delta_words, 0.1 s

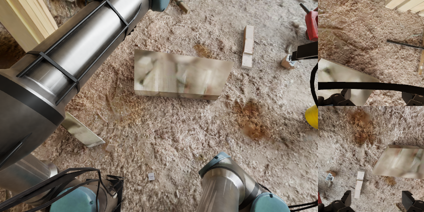R 377 335 272, 2 87 50, -100 0 5, 88. L -147 482 556, -16 98 14, -42 -19 89, 88. Camera 764, -1 92 39, 100 1 0

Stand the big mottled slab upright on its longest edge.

L right 46 down 86 away 53 tipnear 8 cw 16 tipleft 5
